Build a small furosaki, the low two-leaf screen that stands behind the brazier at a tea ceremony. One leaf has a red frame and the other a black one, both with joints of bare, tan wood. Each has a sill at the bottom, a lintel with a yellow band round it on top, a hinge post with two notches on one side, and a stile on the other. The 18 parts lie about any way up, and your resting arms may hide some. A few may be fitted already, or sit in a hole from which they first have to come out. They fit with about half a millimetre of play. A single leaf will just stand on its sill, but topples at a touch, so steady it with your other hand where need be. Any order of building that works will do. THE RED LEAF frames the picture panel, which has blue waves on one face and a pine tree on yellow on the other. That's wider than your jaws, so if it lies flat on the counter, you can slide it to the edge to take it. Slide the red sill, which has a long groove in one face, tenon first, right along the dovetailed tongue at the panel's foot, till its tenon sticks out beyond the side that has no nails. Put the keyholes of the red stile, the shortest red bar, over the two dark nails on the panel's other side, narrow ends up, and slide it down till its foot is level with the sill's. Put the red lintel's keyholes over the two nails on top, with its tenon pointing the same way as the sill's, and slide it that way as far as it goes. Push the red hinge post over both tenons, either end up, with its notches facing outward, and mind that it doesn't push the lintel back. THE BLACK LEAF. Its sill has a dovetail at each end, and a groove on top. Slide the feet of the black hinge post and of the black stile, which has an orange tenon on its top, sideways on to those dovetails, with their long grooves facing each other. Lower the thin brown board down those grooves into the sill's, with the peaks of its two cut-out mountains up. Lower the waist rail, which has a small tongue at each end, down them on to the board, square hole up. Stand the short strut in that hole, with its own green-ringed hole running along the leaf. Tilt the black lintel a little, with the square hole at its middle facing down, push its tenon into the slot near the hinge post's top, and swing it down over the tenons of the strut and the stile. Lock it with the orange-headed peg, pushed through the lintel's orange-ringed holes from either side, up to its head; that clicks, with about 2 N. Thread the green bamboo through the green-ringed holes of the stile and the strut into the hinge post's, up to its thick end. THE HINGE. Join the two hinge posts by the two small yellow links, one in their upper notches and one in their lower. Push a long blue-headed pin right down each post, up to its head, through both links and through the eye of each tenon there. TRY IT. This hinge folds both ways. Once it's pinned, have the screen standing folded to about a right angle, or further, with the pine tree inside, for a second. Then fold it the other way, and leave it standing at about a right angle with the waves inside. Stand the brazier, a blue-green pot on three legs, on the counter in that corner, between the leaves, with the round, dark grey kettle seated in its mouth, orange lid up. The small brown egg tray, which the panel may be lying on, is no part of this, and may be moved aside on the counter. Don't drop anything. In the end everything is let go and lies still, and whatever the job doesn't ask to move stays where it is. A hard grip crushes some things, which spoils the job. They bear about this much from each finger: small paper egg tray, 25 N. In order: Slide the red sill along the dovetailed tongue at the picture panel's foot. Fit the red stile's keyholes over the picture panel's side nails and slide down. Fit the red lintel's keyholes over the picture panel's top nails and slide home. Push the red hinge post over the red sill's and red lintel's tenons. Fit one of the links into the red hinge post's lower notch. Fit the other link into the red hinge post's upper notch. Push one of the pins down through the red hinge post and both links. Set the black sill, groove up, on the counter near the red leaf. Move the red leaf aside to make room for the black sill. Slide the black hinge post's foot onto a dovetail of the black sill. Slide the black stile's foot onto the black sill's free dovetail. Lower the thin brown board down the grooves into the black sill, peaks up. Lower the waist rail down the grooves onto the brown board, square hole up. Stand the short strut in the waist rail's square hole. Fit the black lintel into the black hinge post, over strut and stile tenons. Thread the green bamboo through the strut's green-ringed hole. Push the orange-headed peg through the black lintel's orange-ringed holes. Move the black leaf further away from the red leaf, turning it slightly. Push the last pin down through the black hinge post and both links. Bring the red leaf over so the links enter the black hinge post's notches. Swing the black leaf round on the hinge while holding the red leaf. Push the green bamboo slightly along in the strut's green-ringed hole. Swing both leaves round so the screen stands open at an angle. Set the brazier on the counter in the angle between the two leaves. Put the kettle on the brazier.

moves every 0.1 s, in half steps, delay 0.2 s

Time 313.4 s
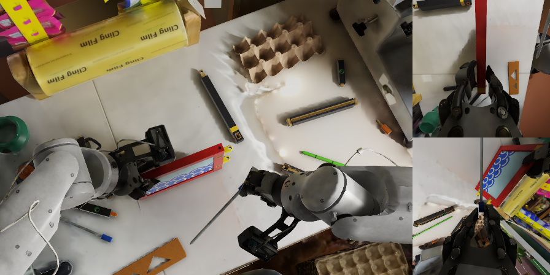C572 R523721300452583529425444534011e631667273 L476733307546586519537501407019e415660226

R495452505525474497490e508488483
R499452506528476496490
R499452506528476496490
R499452504526476495490e510476465
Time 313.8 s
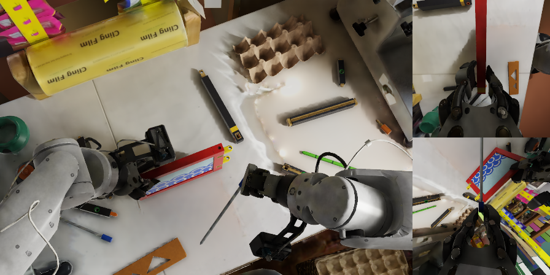C572 R522712301447578535419442508011e633667270 L476733307546586519537501407019e415660226

R501452506528476496490
R500450510527476498490
R499452506525476497490
R499450506527476498490e510486472
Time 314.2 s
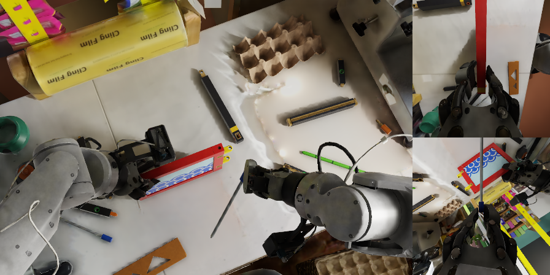C572 R522702301443572539418446481011e635664265 L476733307546586519537501407019e415660226

R497450505527476498490e510482465
R499454512528476496490
R497456516528476496490
R493464521525476497490
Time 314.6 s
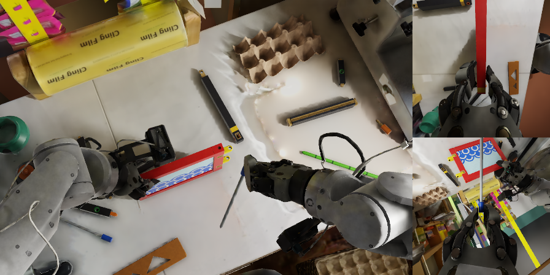C572 R521693302437566541423454455011e637663261 L476733307546586519537501407019e415660226

R488468526525476497490e499486487
R487472532525478497490e494482490
R488474536526478495490
R486478536526476495490
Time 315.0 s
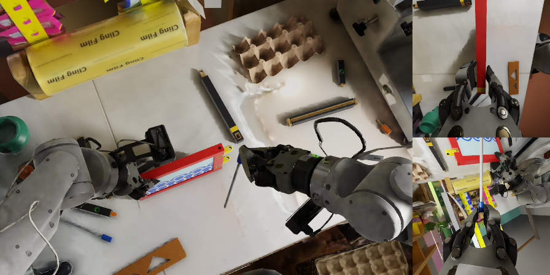C572 R518686306430559540433466433011e637662260 L476733307546586519537501407019e415660226

R484480537526478495490
R484486535522480495490
R487492532517482496490
R490496526515486497490
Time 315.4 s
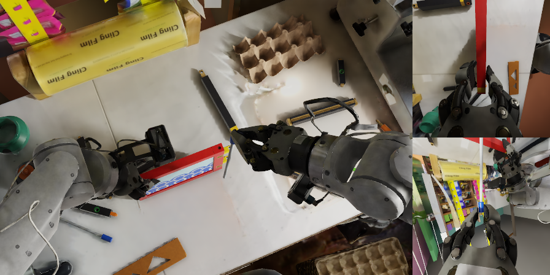C572 R515680312425554538446483417011e635660260 L476733307546586519537501407019e415660226

R496500518508494500490
R497500514506496499490
R495500513506494499490
R494500517506492499490
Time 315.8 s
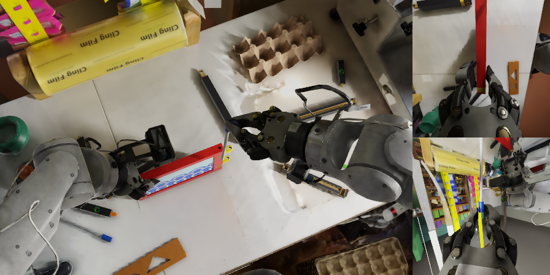C572 R513679316422551536454492412011e633658262 L476733307546586519537501407019e415660226

R495502515507492497490
R494502517509494498490
R495502515508494500490
R497502512
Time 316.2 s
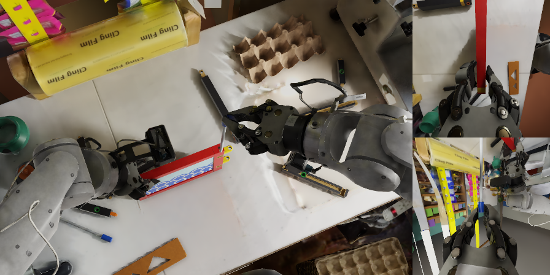C572 R511679318420550534459498409011e633658263 L476733307546586519537501407019e415660226

R498502508
hold
hold
hold
